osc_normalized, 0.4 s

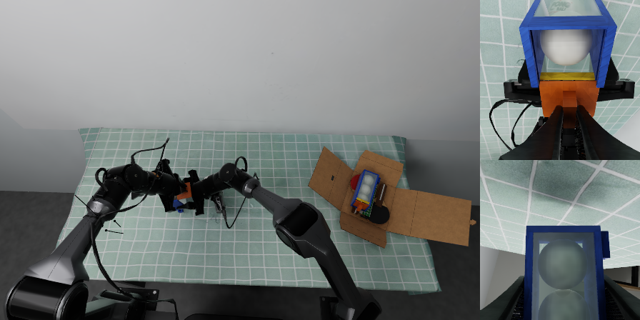R 316 199 80, -11 81 -57, -95 -25 -18, 52. L 306 173 183, 24 -37 -90, 96 23 16, 9. Camera -7 -4 911, 50 1 -87, 3 -100 0

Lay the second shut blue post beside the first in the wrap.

[0.000, 0.000, 0.000, 0.000, 0.000, 0.000, 0.79, -0.009, 0.011, 0.007, 0.000, 0.000, 0.000, 1.00]
